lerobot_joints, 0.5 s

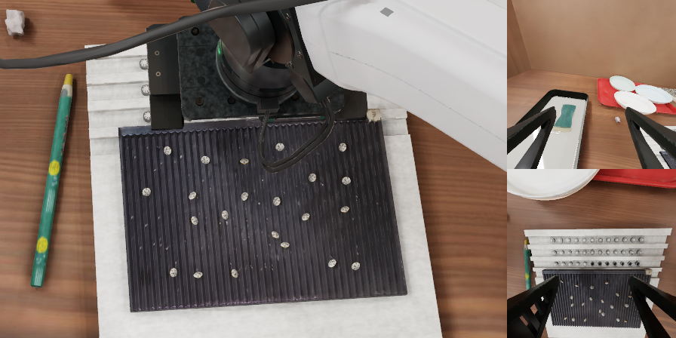R joints 40 103 71 -48 6 33, 289 -34 71, 19 3 -98, 10 -100 -1, 95. L joints 5 2 1 -5 3 -5, 243 265 178, 100 5 -9, 6 -99 11, 95. Camera 4 8 730, 33 -7 -94, 1 -100 7
{"right_j1.pos": 39.7, "right_j2.pos": 103.5, "right_j3.pos": 71.2, "right_j4.pos": -48.2, "right_j5.pos": 5.9, "right_j6.pos": 33.1, "right_grip.pos": 100, "left_j1.pos": 4.7, "left_j2.pos": 1.7, "left_j3.pos": 1.4, "left_j4.pos": -4.8, "left_j5.pos": 2.7, "left_j6.pos": -5.4, "left_grip.pos": 100}

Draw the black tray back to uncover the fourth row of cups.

{"right_j1.pos": 37.6, "right_j2.pos": 110.9, "right_j3.pos": 75.7, "right_j4.pos": -49.8, "right_j5.pos": 2.9, "right_j6.pos": 30.7, "right_grip.pos": 100, "left_j1.pos": 4.7, "left_j2.pos": 1.7, "left_j3.pos": 1.4, "left_j4.pos": -4.8, "left_j5.pos": 2.7, "left_j6.pos": -5.4, "left_grip.pos": 100}
